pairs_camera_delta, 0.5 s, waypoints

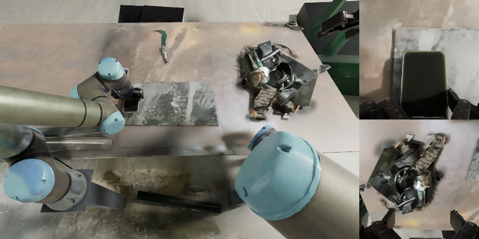R 479 -263 542, -2 2 100, -100 4 -2, 87. L -241 -103 870, -2 21 98, 100 -4 3, 73. Camera 749, 1 -50 -87

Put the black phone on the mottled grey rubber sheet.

R: grip=+1 | L: position x=-1 y=+14 z=+19 rotation rx=+0.0 ry=+0.0 rz=+0.4 grip=-10
